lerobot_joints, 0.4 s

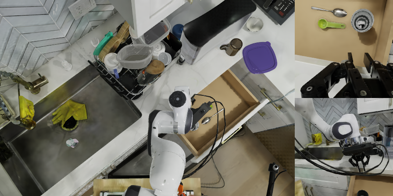R joints -21 2 2 -135 -18 143 -48, 494 -200 253, 5 -24 -97, -68 70 -21, 28. Camera 256 -7 1642, 21 0 -98, 0 -100 0
{"j1.pos": -21.0, "j2.pos": 1.5, "j3.pos": 2.3, "j4.pos": -134.9, "j5.pos": -18.1, "j6.pos": 142.7, "j7.pos": -48.3, "grip.pos": 32}

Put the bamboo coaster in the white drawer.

{"j1.pos": -15.1, "j2.pos": -7.4, "j3.pos": 9.5, "j4.pos": -132.8, "j5.pos": -35.7, "j6.pos": 132.9, "j7.pos": -30.7, "grip.pos": 27}
